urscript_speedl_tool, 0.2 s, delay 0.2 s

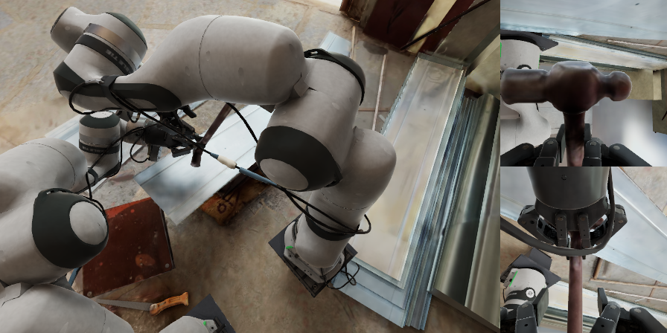R -175 590 432, 52 85 -5, 8 0 100, 59. L -158 690 429, 97 24 -6, 7 0 100, 23. Camera 1115, 0 90 44, 100 0 0

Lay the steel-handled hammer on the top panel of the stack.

speedl(in_tool([0.001, -0.002, 0.000, 0.01, 0.01, 0.00]), a=5) # right
rq_move(86) # right
speedl(in_tool([0.003, -0.002, 0.002, 0.00, 0.00, 0.00]), a=5) # left
rq_move(254) # left
